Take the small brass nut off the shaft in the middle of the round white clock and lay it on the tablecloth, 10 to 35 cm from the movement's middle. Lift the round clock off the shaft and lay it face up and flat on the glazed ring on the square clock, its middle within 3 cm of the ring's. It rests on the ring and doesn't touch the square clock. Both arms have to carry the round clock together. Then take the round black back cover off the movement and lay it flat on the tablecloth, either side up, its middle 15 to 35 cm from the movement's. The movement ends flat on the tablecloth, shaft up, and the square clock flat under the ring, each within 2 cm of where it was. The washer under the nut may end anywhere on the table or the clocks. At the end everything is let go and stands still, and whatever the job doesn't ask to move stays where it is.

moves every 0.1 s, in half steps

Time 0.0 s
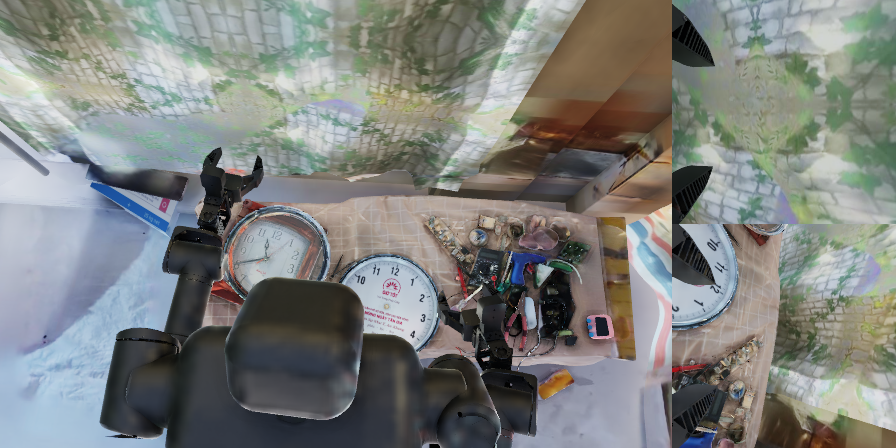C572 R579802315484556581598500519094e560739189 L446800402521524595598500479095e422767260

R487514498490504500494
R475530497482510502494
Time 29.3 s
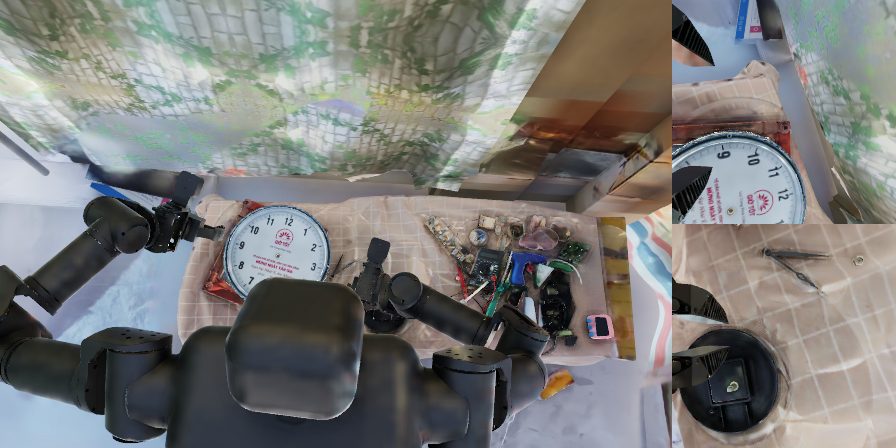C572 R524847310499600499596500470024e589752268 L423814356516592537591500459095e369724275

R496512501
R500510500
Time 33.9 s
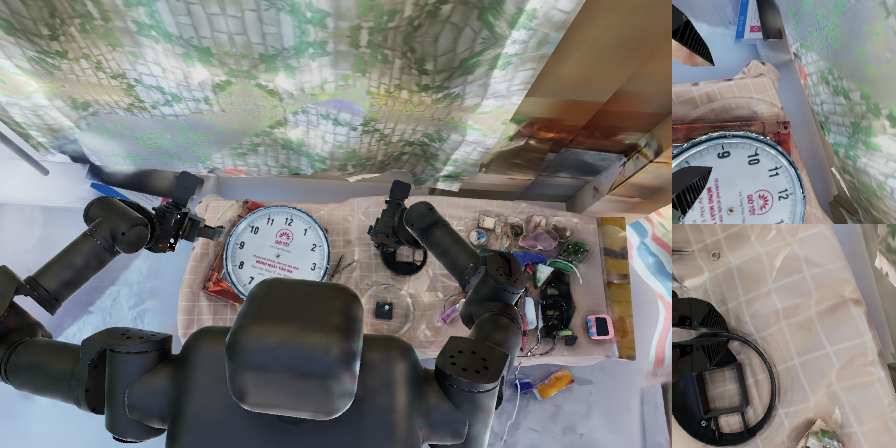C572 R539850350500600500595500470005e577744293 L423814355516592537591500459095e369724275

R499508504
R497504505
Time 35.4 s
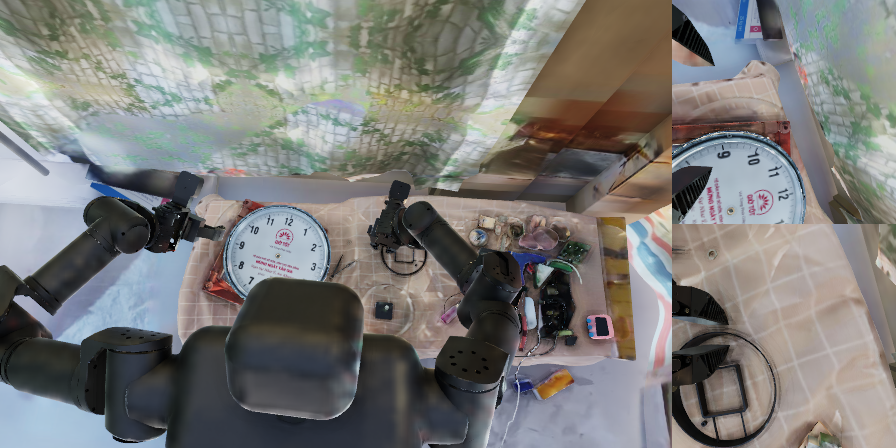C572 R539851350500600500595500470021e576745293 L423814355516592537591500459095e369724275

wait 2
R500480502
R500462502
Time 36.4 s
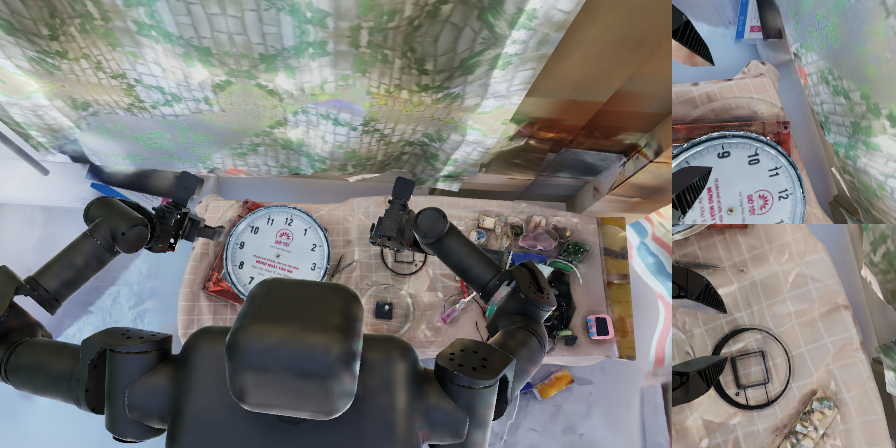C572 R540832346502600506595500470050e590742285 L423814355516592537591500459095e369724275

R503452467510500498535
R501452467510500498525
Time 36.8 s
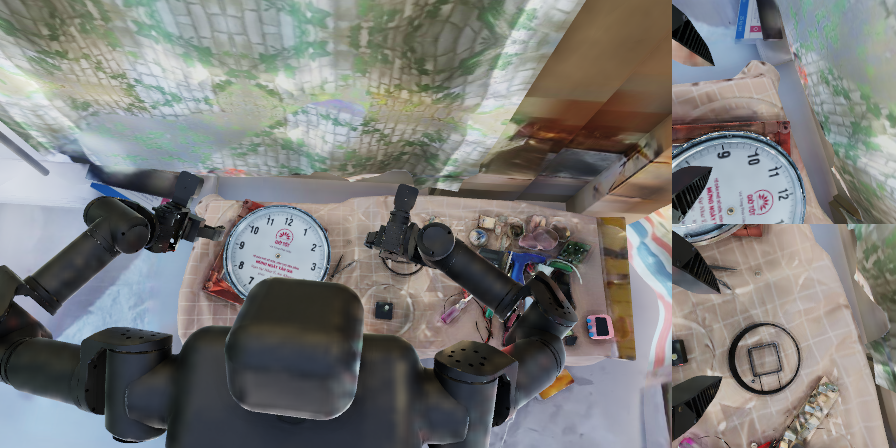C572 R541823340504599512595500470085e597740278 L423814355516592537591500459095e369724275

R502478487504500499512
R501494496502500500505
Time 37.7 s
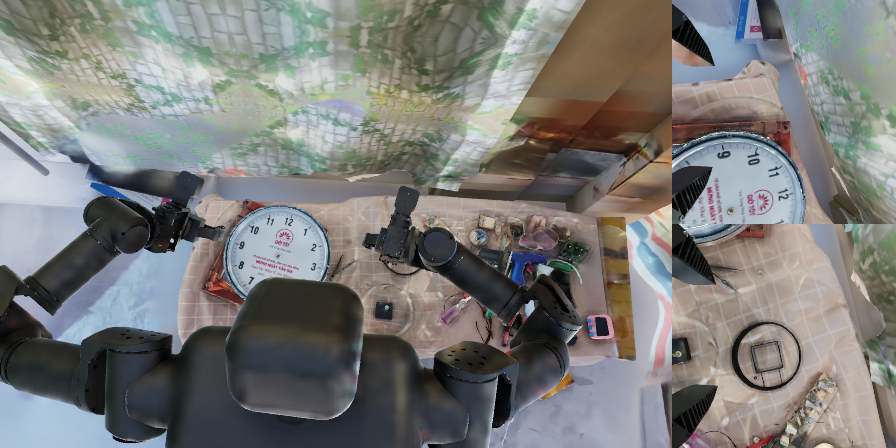C572 R541821339504599513596500470094e599740277 L423814355516592537591500459095e369724275

hold
hold
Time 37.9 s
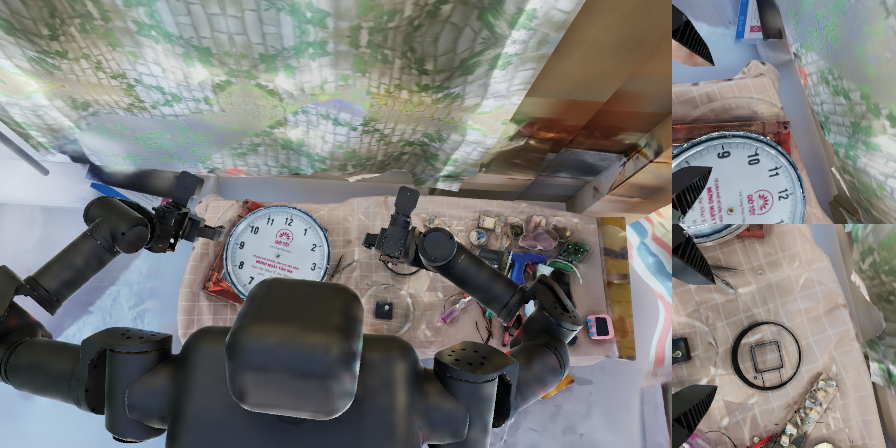C572 R541821339504599513595500470094e599740277 L423814355516592537591500459095e369724275

hold
hold
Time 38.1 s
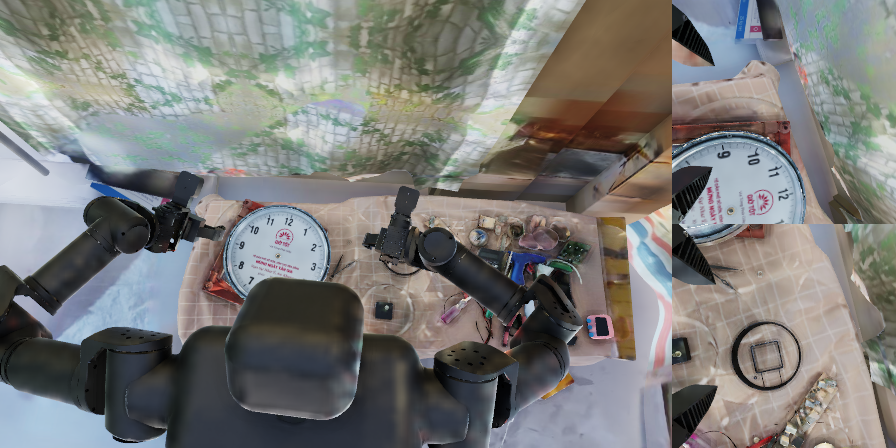C572 R541821339504599513595500470094e599740277 L423814355516592537591500459095e369724275

hold
hold
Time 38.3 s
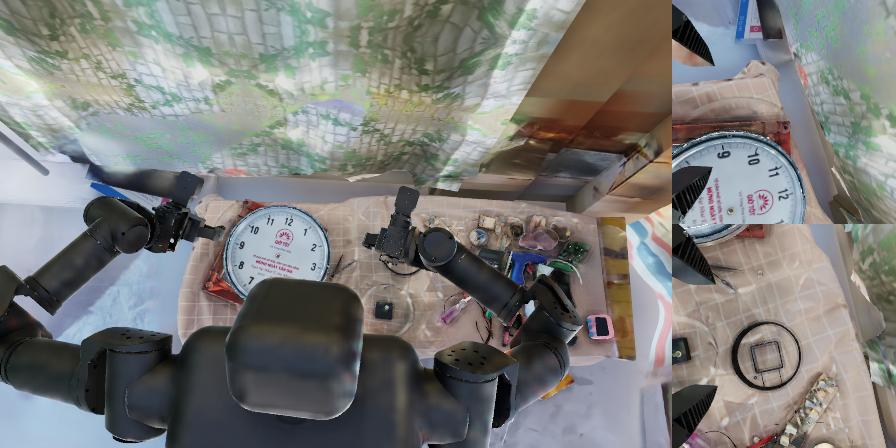C572 R541821339504599513595500470094e599740277 L423814355516592537591500459095e369724275

hold
hold
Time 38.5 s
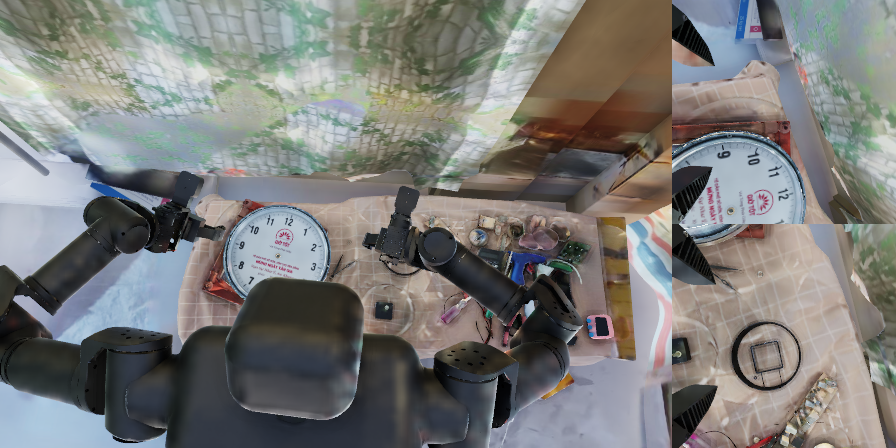C572 R541821339504599513595500470094e599740277 L423814355516592537591500459095e369724275

done
